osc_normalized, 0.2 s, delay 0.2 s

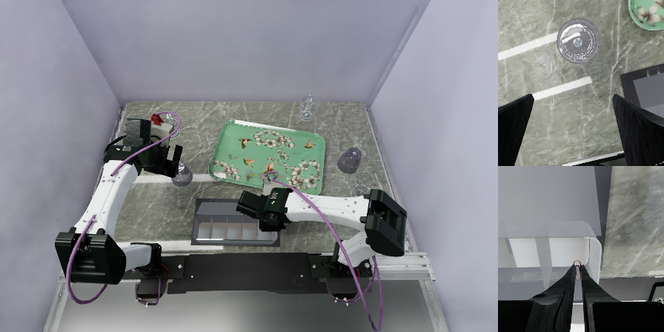R 119 -76 69, 35 -4 -94, -1 -100 4, 6. L 290 275 168, 54 -16 -83, -29 -96 -1, 86. Camera -178 6 948, 52 -1 -86, -1 -100 1

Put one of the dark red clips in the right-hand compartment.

[0.003, -0.001, -0.017, 0.001, 0.005, -0.001, 0.97, 0.000, 0.000, 0.000, 0.000, 0.000, 0.000, -1.00]
